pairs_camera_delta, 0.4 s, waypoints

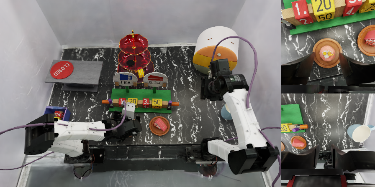R 311 16 838, 7 6 100, 99 7 -8, 36. L -65 160 939, 17 -27 95, 97 19 -12, 73. Camera 940, -2 -51 -86

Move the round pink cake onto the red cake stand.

R: position x=-1 y=+0 z=+0 rotation rx=+0.1 ry=+0.2 rz=+0.4 grip=+1 | L: position x=+1 y=+11 z=+18 rotation rx=+0.2 ry=+0.4 rz=-0.1 grip=-1
